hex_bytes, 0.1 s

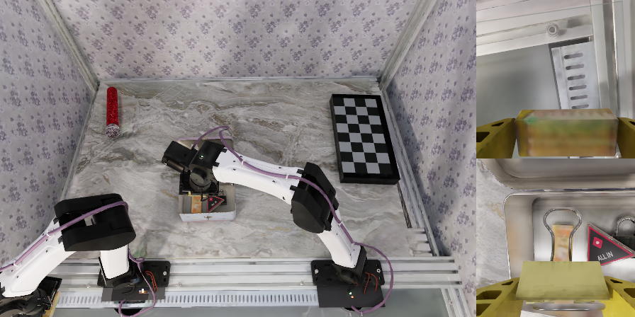R -125 840 390, -20 96 17, 98 20 5, 51. L -508 897 89, -21 98 4, 13 -1 99, 67. Camera 952, -1 86 51, 100 1 0

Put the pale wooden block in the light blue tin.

7FE8058017EF7F880887C80381D7F67FA802812576
